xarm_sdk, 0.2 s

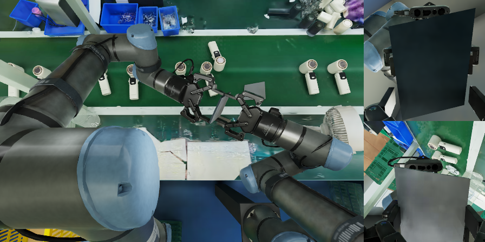R 420 -80 266, 49 84 -24, -76 27 -60, 78. L 404 -65 294, -54 -82 21, 72 -31 63, 88. Camera 263 38 739, 23 1 -97, 0 -100 -1
right.set_servo_cartesian([419.6, -80.3, 266.0, -112.0, 49.9, -47.5])
right.set_gripper_position(758)
left.set_servo_cartesian([403.9, -65.0, 294.3, 71.4, 48.4, -47.3])
left.set_gripper_position(850)

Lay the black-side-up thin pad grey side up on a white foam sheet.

right.set_servo_cartesian([417.7, -84.4, 267.5, -112.0, 49.8, -47.4])
right.set_gripper_position(372)
left.set_servo_cartesian([408.1, -59.2, 292.0, 71.4, 48.7, -46.8])
